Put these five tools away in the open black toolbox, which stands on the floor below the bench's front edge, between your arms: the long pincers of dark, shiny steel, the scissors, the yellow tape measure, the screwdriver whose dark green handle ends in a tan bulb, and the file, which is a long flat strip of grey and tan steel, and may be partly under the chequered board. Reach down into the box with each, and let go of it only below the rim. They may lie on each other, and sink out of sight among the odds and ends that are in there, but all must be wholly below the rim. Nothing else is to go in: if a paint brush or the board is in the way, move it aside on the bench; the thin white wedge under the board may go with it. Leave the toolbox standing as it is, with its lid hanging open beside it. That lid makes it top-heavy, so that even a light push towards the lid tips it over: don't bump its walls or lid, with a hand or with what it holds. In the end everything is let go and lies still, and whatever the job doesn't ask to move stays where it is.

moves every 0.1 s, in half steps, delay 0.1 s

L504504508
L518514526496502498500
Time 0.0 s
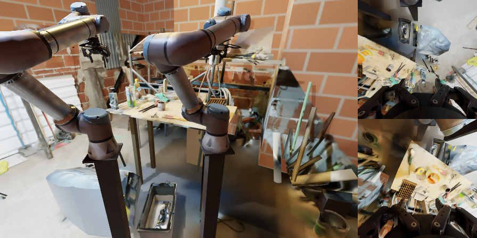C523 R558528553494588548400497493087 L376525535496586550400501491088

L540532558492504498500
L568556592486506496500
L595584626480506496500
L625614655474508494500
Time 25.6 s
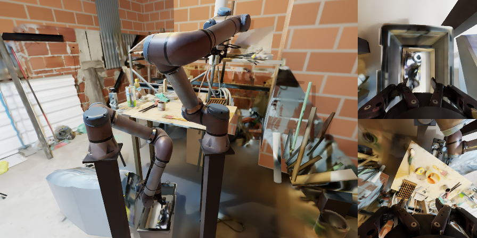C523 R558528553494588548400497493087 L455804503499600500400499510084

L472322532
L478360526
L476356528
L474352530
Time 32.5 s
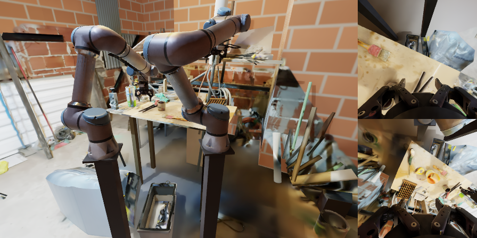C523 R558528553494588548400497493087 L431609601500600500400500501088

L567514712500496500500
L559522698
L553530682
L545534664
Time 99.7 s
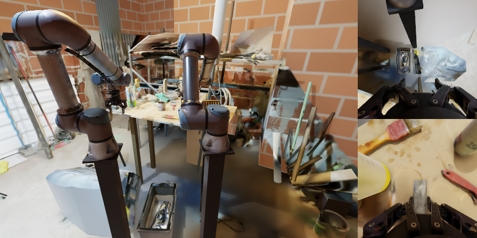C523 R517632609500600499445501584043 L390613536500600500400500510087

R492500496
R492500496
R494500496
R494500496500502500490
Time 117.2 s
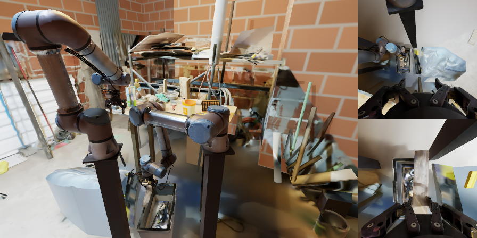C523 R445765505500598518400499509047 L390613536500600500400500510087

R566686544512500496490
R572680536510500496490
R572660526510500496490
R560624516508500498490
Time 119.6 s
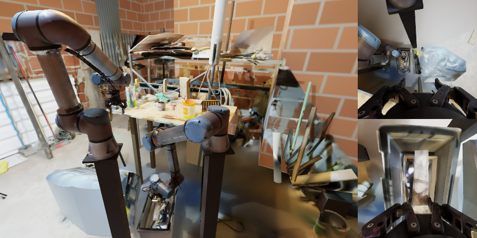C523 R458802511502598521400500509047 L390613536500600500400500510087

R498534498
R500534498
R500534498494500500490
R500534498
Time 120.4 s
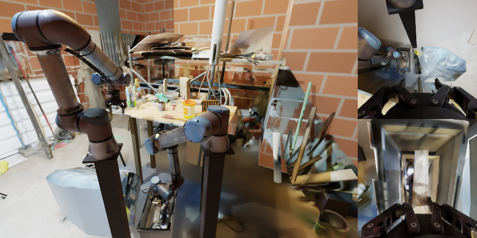C523 R457810511502598517400500510047 L390613536500600500400500510087

R500534498494500502490
R500534498
R500534498
R498534498494500500490
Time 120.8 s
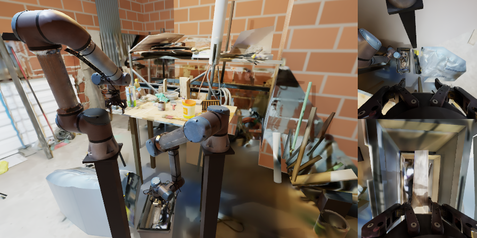C523 R458814511501599515400500510047 L390613536500600500400500510087

R498534498494500500490
R498534498492500500490
R498534498492500500490
R500534498492500502490
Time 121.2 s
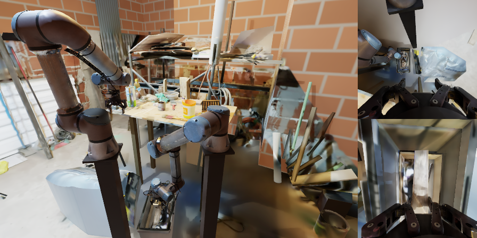C523 R457818512502599513400500510047 L390613536500600500400500510087

R500534498494500502490
R500534500494500502490
R498534500494500502490
R498534500494500502490
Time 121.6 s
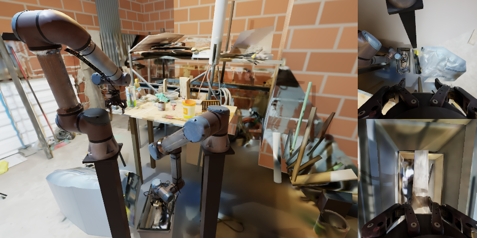C523 R458822512501599511400500510047 L390613536500600500400500510087

R498534498494500500490
R498534498494500500490
R498534498492500500490
R498534498492500502490
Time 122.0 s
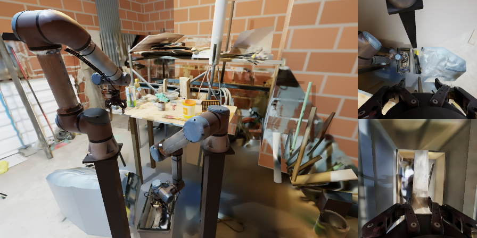C523 R458826512501600509400500510047 L390613536500600500400500510087

R500534498492500502490
R500534500492500502490
R500534500492500502490
R498534500492500502490
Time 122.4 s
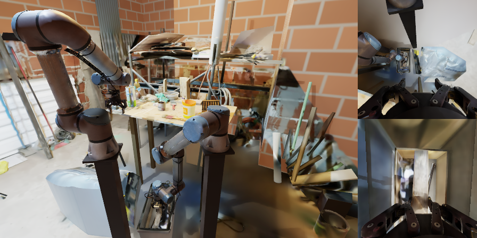C523 R458830512501600506400500510047 L390613536500600500400500510087

R498534500492500502490
R498532498494500500490
R498530498494500500490
R498528498
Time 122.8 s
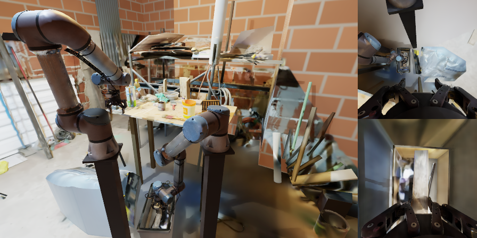C523 R458834512501600503400500510047 L390613536500600500400500510087

R498526498494500500490
R498524498
R498520498
R498516498
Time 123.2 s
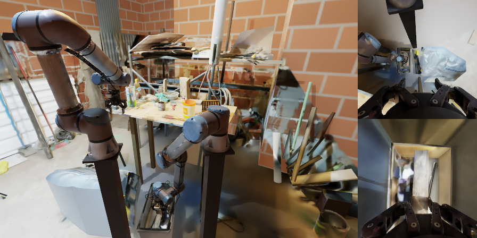C523 R458837513501600501400501510047 L390613536500600500400500510087

R500514498
R500512498
R500510498
R498510498
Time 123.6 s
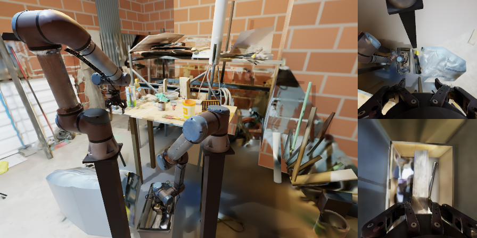C523 R458838513501600501400501510047 L390613536500600500400500510087

R498510496
R498510496
R498510496
R498508496
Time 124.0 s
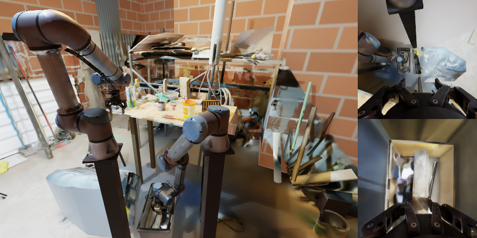C523 R458840513501600501400501510047 L390613536500600500400500510087

R498508496
R498508496
R498508498
R498510498
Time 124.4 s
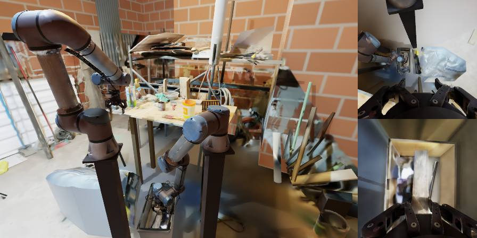C523 R458840513501600501400501510047 L390613536500600500400500510087

R498510498
R498510496
R498508496
R498508496
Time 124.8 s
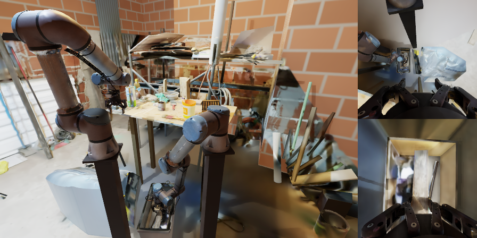C523 R458841513501600501400501510047 L390613536500600500400500510087

R498508496
R498506496498500502520
R498506498498500502520
R498504498498500502520
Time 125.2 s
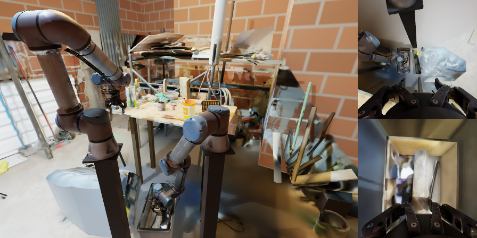C523 R458842513501600501400501510047 L390613536500600500400500510087

R498502498498500502520
R498502498498500500517
hold
hold
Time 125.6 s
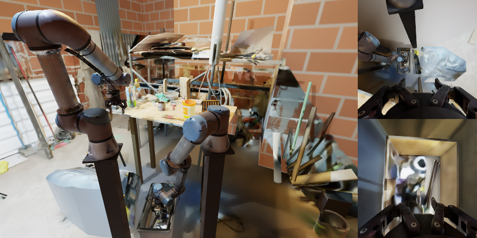C523 R458842513500600500400500510067 L390613536500600500400500510087

hold
hold
hold
hold
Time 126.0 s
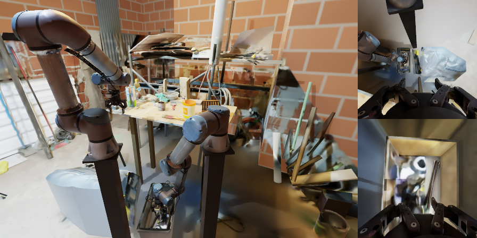C523 R457843512500600500400500510067 L390613536500600500400500510087

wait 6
R500452496504500500500
R500404490506500500500
R498358488510500500500
R496324486512500500500
R498354486510500500500
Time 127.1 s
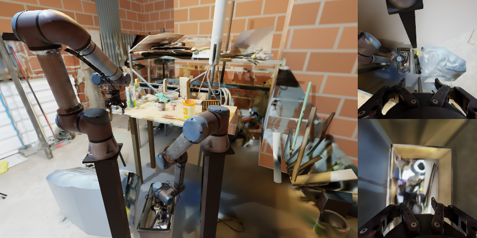C523 R457829511500600503400500510067 L390613536500600500400500510087

R500346486510500500500
R500342486510500500500
R500326486508500500520
R502314486506500500520
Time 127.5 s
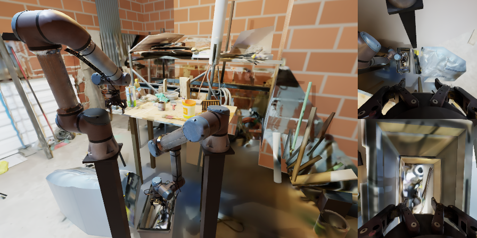C523 R457811509500600506400500510067 L390613536500600500400500510087

R502352490502500500520
R504350492502500500520
R504344492500500500508
R506330490
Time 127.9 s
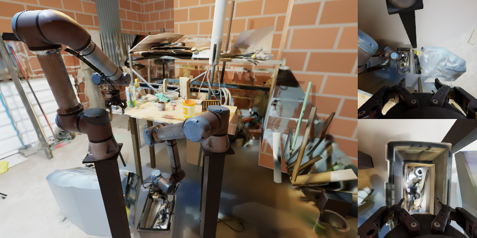C523 R458794507500600507400500510087 L390613536500600500400500510087

R508314490
R506354492
R508350492
R510346494
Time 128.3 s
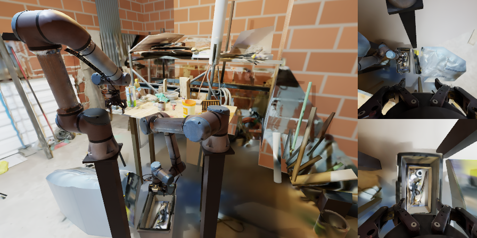C523 R459772506500600507400500510087 L390613536500600500400500510087

R516330494498500500500
R520318494496500500500
R518356496
R520352496
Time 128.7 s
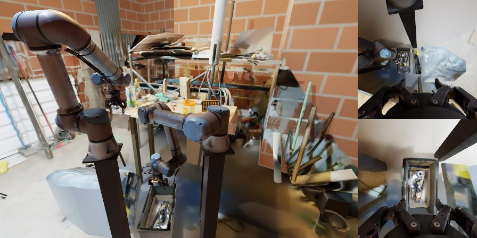C523 R461755505501600506400500510087 L390613536500600500400500510087

R522348496494500500500
R526332496
R528318496494500502500
R524358496
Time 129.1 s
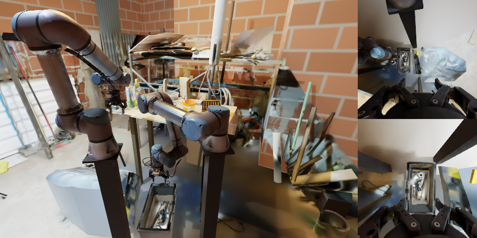C523 R464734505501600504400500510087 L390613536500600500400500510087

R524354496
R526348496494500500500
R530334498494500500500
R534320498494500500500
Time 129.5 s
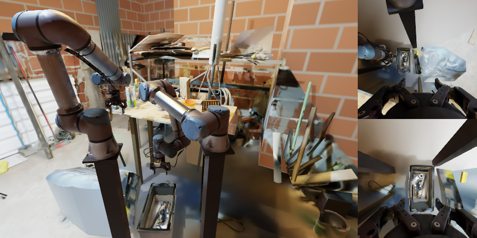C523 R467715504500600502400500510087 L390613536500600500400500510087

R528360500
R532356500
R536352504
R544338506
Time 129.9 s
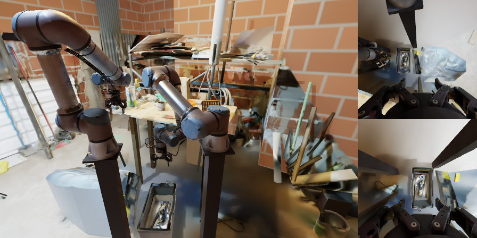C523 R470700504501600501400500510087 L390613536500600500400500510087

R550324510
R542362508
R544360508
R546356508498498502500
